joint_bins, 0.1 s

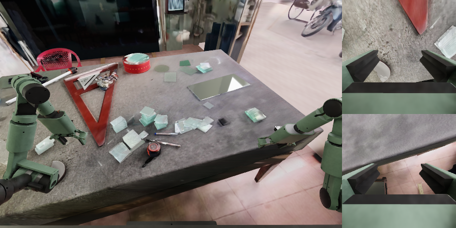R joints 115 -72 -64 -118 25 134 6, 496 -458 83, 26 0 -97, -2 -100 0, 75. L joints 50 81 -88 -109 -30 141 -35, 507 450 97, 3 0 -100, -1 -100 0, 75. Torso joints 551. Base. Camera 106 0 679, 71 0 -70, 0 -100 0

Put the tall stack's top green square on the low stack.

128 128 128 128 128 128 128 255 128 128 128 128 128 128 128 255 128 129 124 127
